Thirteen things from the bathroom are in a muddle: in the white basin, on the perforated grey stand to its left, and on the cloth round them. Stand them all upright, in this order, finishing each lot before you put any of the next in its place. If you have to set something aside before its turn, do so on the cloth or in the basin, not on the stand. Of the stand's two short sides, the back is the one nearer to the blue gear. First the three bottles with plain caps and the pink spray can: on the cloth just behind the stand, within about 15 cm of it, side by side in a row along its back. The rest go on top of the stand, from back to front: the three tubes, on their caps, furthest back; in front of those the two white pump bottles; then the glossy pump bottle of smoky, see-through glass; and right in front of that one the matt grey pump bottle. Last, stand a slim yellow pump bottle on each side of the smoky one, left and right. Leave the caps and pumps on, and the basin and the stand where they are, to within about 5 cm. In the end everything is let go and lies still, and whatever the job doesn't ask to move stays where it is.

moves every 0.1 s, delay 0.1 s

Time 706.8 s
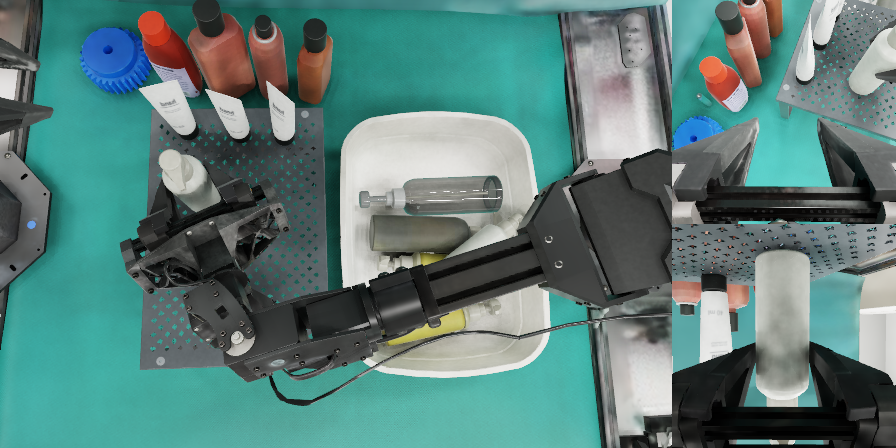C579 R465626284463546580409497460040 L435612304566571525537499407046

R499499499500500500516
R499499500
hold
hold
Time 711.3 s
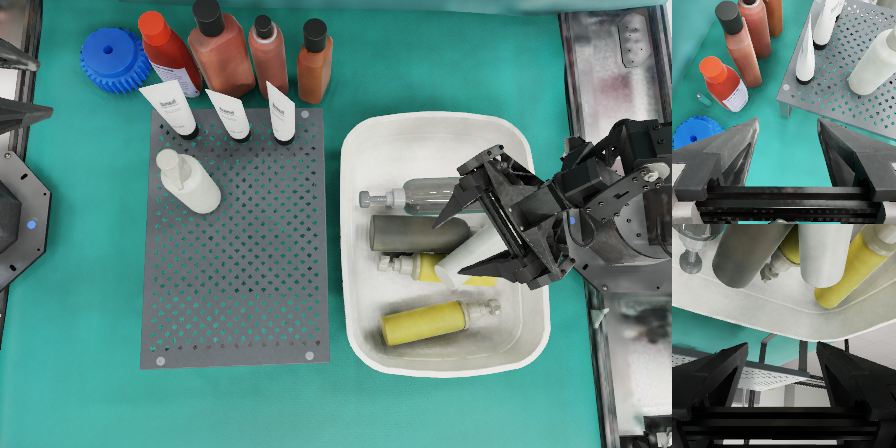C579 R547640267447581475549505413056 L435612304566571525537499407046

R522518502503497489500
R517520501502498490500
R515521499502498490500
R516522499502498490500
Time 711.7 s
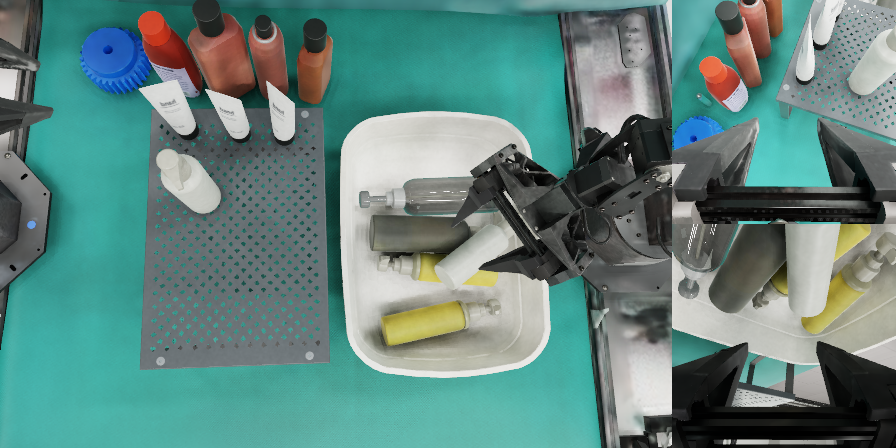C579 R553642268455587478553506416056 L435612304566571525537499407046

R515522497501498491500
R513521498501499491500
R512521498501499491500
R512521498501499491500
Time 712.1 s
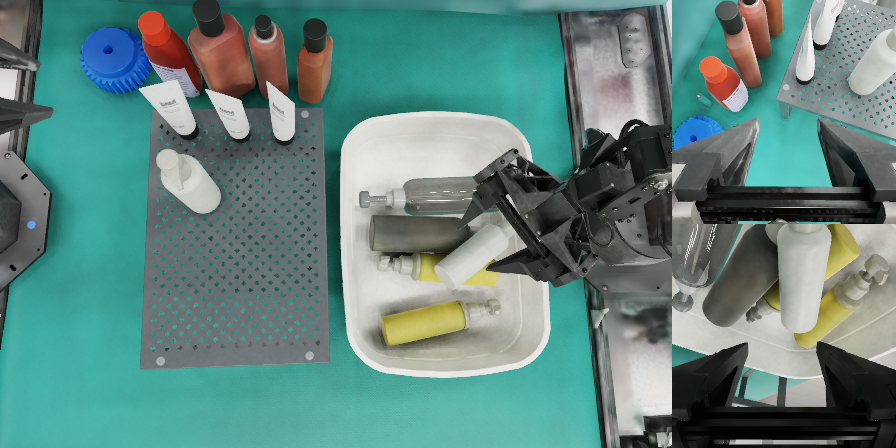C579 R556645268460589479556506417056 L435612304566571525537499407046

R512520498500499491500
R512519498500499492500
R510517499500500493500
R508515498500500494500
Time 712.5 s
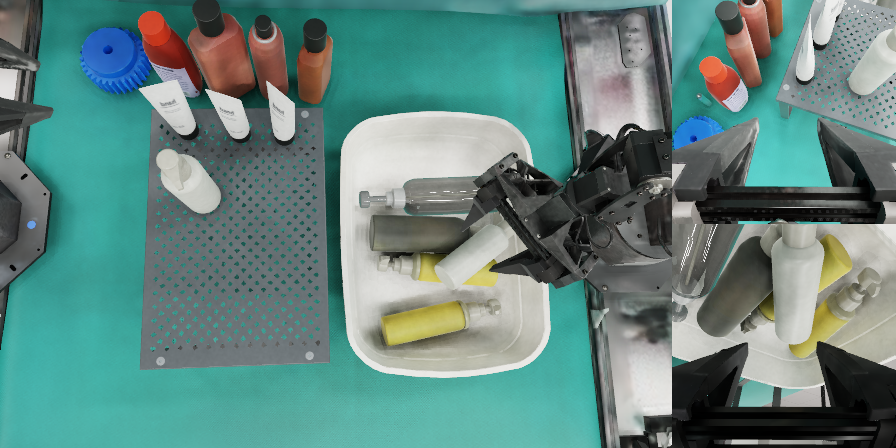C579 R558647268463591480557505418056 L435612304566571525537499407046

R507514498499500494500
R507514498499500494500
R507514499499501494500
R507513499499501494500
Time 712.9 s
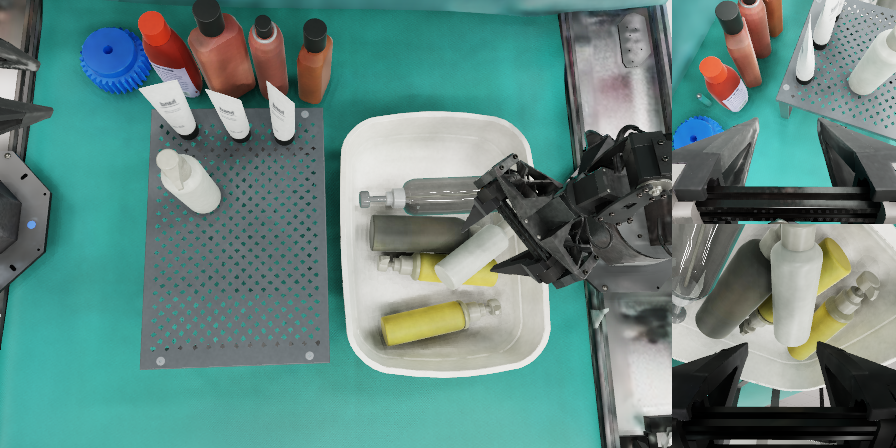C579 R558648268464591480558505419056 L435612304566571525537499407046

R505509499499501496500
R503505500
R501503500
hold
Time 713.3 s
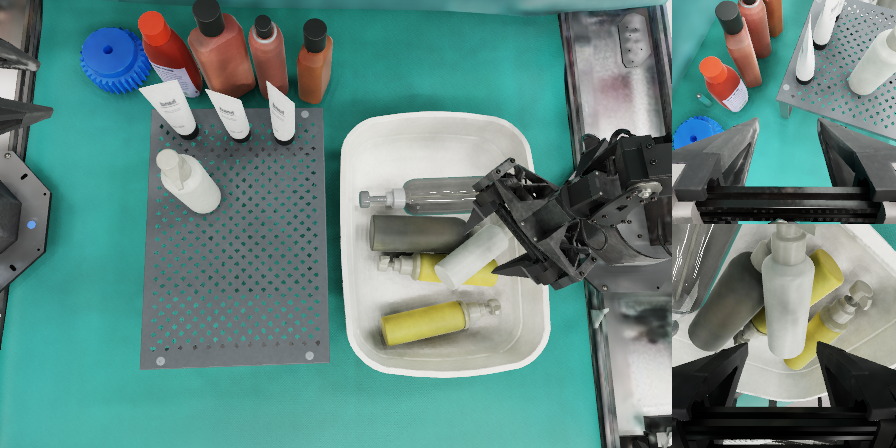C579 R560650268467592479558502418056 L435612304566571525537499407046

hold
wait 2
R501504500
R502510501
R501512501
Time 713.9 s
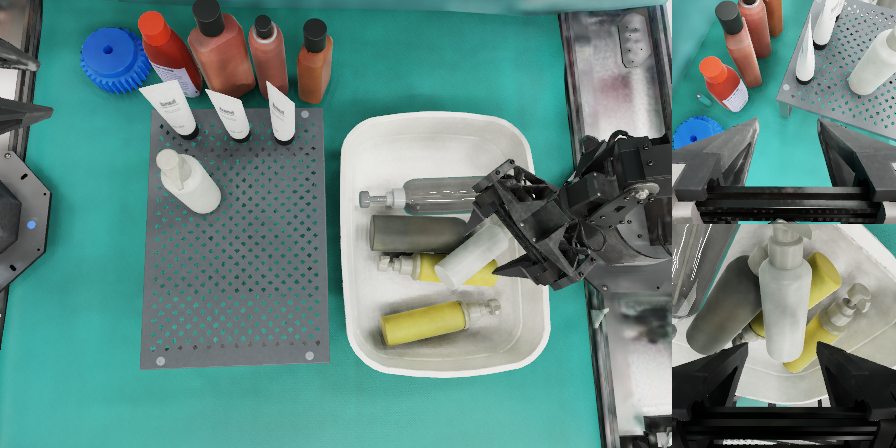C579 R560651268468592479557501418056 L435612304566571525537499407046

R501513501
R498513499
R497513499
R497511498
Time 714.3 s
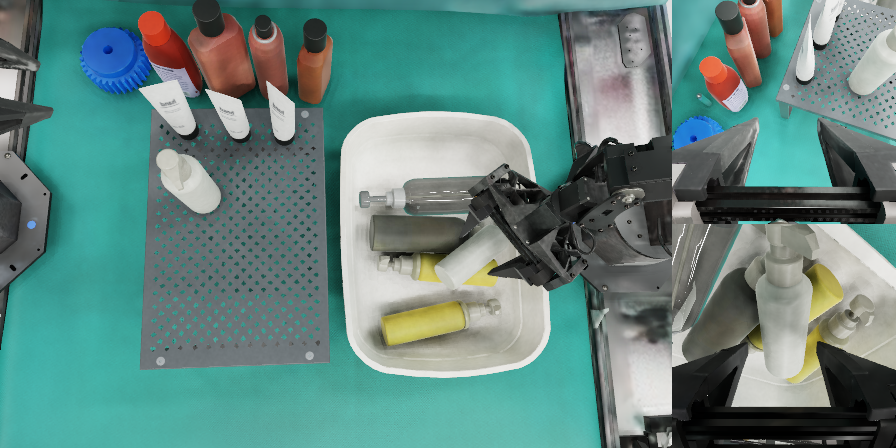C579 R560656268468592479557501418056 L435612304566571525537499407046

R497509497
R497508496
R497508496
R498508496
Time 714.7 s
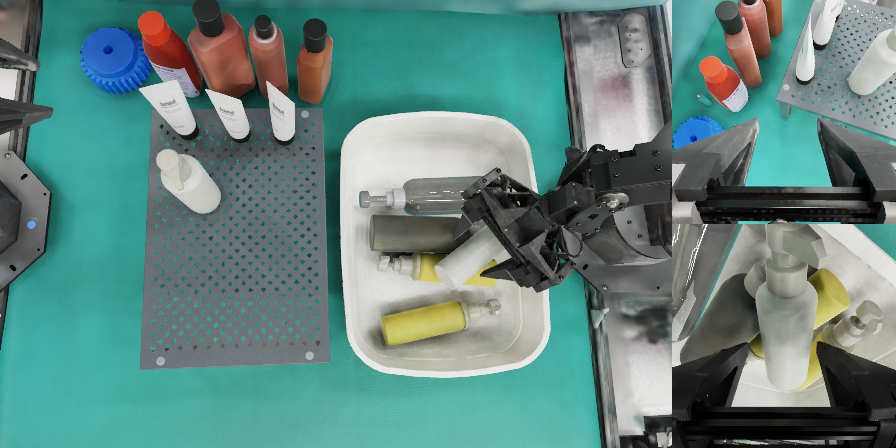C579 R559659267468592480556501417056 L435612304566571525537499407046

R499506497
R499504497
R499503497
R499502497
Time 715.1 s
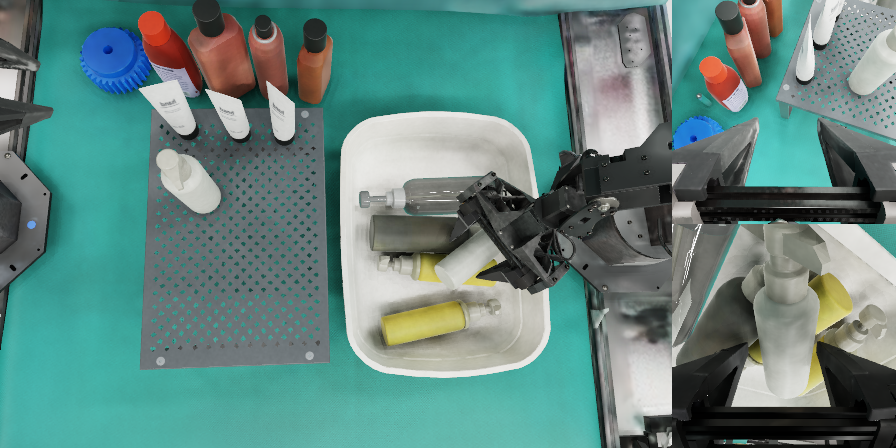C579 R558661267468592480556501417056 L435612304566571525537499407046

R500501497
R500500498
hold
R501500498499498500460
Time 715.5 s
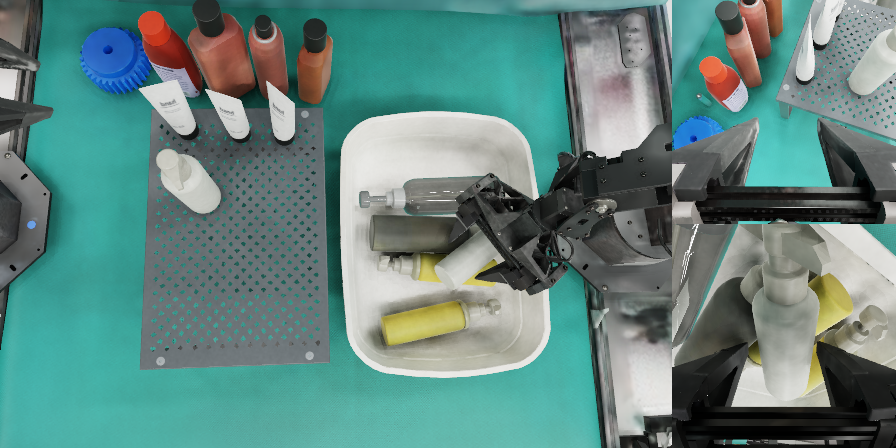C579 R558662267468592480556501417056 L435612304566571525537499407046

R500500498499498500460
R500500500500500500460
R500500500500500500460
R500500500500500500460
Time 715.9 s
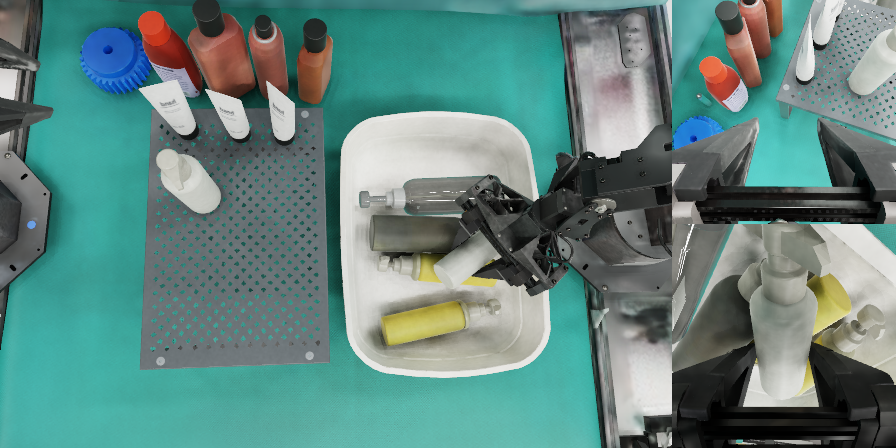C579 R558662266468592478557501418041 L435612304566571525537499407046

R500500500500500500460
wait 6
R501493502
R501486503501499500490
R500477502
R498471501
